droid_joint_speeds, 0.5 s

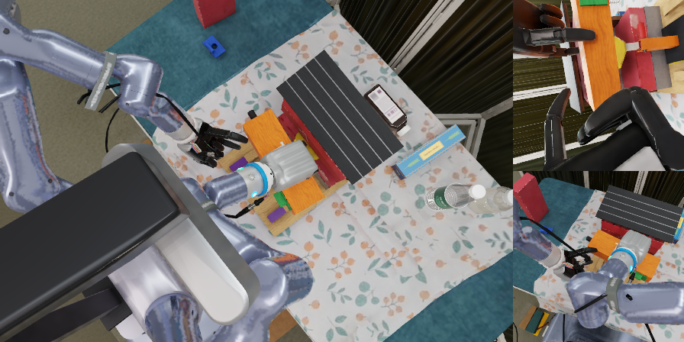R joints 113 -83 38 -98 57 100 -57, 394 10 252, 6 41 -91, 99 -14 0, 76, tips -36 49 130, -36 140 138, -33 84 80, -50 84 71, -68 90 65. L joints -83 -34 -19 -118 50 -36 191, 339 99 255, 90 -37 -25, -20 17 -97, 69, tips 47 47 130, 50 133 139, 39 83 80, 54 85 69, 70 91 59. Camera 247 -77 1108, 10 12 -99, 78 -62 0

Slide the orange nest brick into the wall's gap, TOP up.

[0.00, 0.00, 0.00, 0.00, 0.00, 0.00, 0.00, 0.70, 0.000, 0.000, 0.000, 0.000, 0.000, 0.000, 0.000, 0.000, 0.000, 0.000, 0.000, 0.000, 0.000, 0.000, 0.000, 0.07, -0.06, -0.08, 0.05, -0.11, 0.00, 0.09, 0.23, 0.000, -0.002, 0.000, 0.000, 0.000, 0.000, 0.000, 0.000, 0.000, 0.000, 0.000, 0.000, 0.000, 0.000, 0.000]
